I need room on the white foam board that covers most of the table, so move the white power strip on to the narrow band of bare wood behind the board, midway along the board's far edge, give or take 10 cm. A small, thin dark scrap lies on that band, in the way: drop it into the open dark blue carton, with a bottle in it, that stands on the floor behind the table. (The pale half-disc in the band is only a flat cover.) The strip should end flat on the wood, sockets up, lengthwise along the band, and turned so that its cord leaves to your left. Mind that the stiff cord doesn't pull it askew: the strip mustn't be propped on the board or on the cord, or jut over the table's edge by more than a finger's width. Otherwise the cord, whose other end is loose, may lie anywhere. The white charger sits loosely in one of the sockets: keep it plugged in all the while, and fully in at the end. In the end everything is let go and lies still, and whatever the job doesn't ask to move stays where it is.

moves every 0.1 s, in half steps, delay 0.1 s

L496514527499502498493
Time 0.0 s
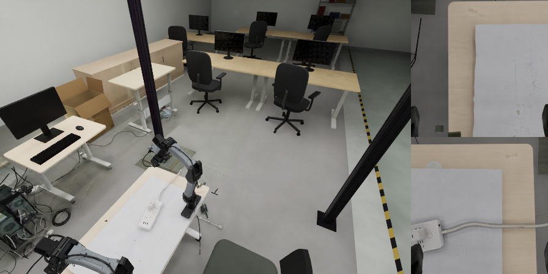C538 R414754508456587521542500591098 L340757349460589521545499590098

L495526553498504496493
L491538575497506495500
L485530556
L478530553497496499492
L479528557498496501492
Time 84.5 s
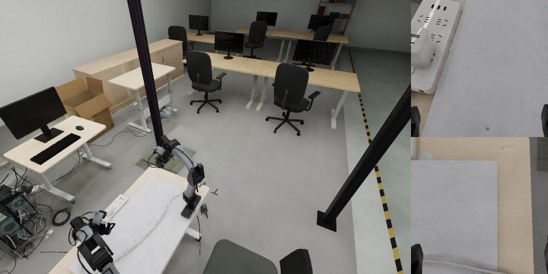C538 R421759510456587520542500591098 L346804421525565572596494472097

L484484495501494511500
L489492497501496506500
L495500498
L497504499
L497504499
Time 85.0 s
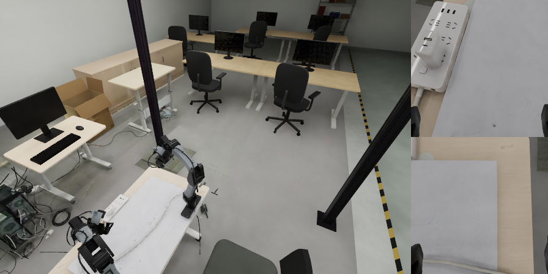C538 R421759510456587520542500591098 L344801420520565574597499474097

L497504499
L497504499
L497504499
L498504501
hold
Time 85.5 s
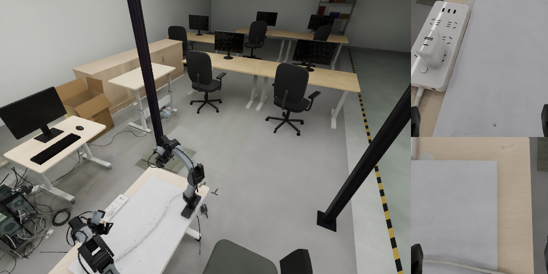C538 R421759510456587520542500591098 L344801420520565574597499475097

hold
hold
hold
hold
hold
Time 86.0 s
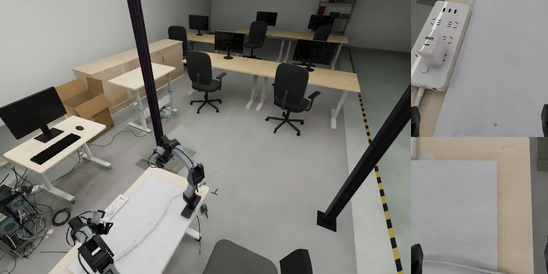C538 R421759510456587520542500591098 L344801420520565574597499475097

done
